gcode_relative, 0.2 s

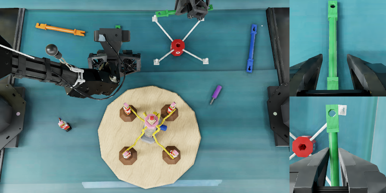R 295 -91 129, -4 40 -92, 100 8 -1, 11. L 204 94 39, 77 -2 -64, -2 -100 1, 33. Camera -160 12 775, 28 -1 -96, 0 -100 1

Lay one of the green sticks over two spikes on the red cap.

T1 G91 G1 X2.6 Y5.6 Z-5.3 A0.1 B0.6 C-1.6 S0.0
T2 G91 G1 X0.0 Y0.0 Z0.0 A0.0 B0.0 C0.0 S32.4
